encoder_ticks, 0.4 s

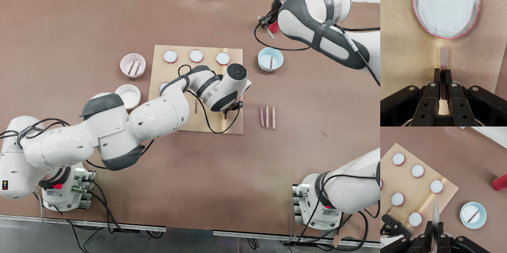R joints 38 -6 -10 -116 3 127 -13, 522 -228 381, 22 18 -96, 63 -77 0, 10. L joints -86 59 31 -75 -34 125 -50, 328 -137 23, -1 -2 -100, 4 -100 2, 7. Camera -150 0 1206, 31 2 -95, 7 -100 1
2484,1979,1934,728,2087,3488,1905,10,1064,2717,2405,1189,1664,3474,1476,7

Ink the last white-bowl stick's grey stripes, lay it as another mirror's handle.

2484,1979,1934,728,2087,3488,1905,0,1063,2739,2413,1221,1677,3455,1470,0
